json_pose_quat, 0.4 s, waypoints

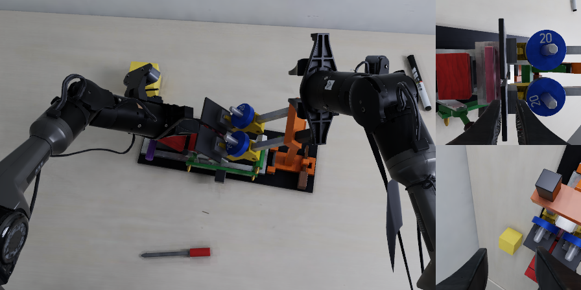R 411 -103 281, 50 36 -78, -82 -8 -57, 39. L 381 80 158, 22 -70 -67, -8 -70 71, 14. Camera -1 -14 951, 40 4 -91, 10 -99 0
{"right": {"position": [0.411, -0.103, 0.281], "rotation": [0.318, -0.731, 0.598, -0.085], "gripper": 0.039}, "left": {"position": [0.381, 0.080, 0.158], "rotation": [0.386, 0.915, 0.008, 0.119], "gripper": 0.014}}

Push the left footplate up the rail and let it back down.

{"right": {"position": [0.410, -0.101, 0.289], "rotation": [0.329, -0.728, 0.595, -0.086], "gripper": 0.040}, "left": {"position": [0.407, 0.079, 0.155], "rotation": [0.402, 0.908, 0.011, 0.117], "gripper": 0.019}}
